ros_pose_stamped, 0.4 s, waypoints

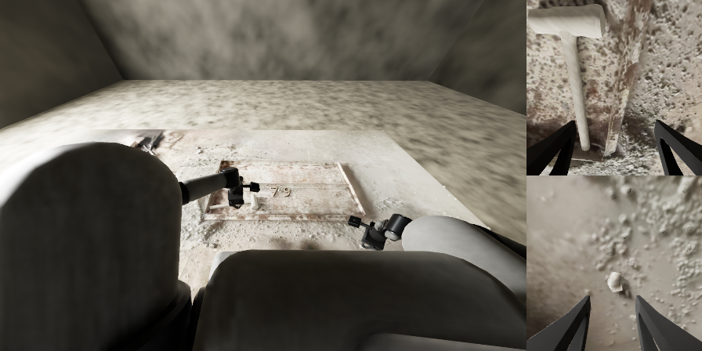R 313 -402 54, 1 0 -100, 77 -64 1, 40. L 475 188 137, 1 0 -100, -99 -17 -1, 70. Base. Camera 65 59 743, 69 1 -72, 1 -100 0
right_pose: {position: {x: 0.3128, y: -0.4021, z: 0.0539}, orientation: {x: 0.906, y: 0.423, z: 0.003, w: 0.003}}
right_gripper: {position: 0.0401}
left_pose: {position: {x: 0.4754, y: 0.1878, z: 0.1370}, orientation: {x: -0.764, y: 0.646, z: -0.001, w: 0.003}}
left_gripper: {position: 0.0700}
base: {forward: 0.0000, left: 0.0000, turn_left: 0.000}

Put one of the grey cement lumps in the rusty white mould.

right_pose: {position: {x: 0.3126, y: -0.4169, z: 0.0467}, orientation: {x: 0.893, y: 0.450, z: -0.003, w: 0.009}}
right_gripper: {position: 0.0399}
left_pose: {position: {x: 0.4754, y: 0.1877, z: 0.1370}, orientation: {x: -0.764, y: 0.645, z: -0.001, w: 0.003}}
left_gripper: {position: 0.0699}
base: {forward: 0.0000, left: -0.0003, turn_left: 0.000}
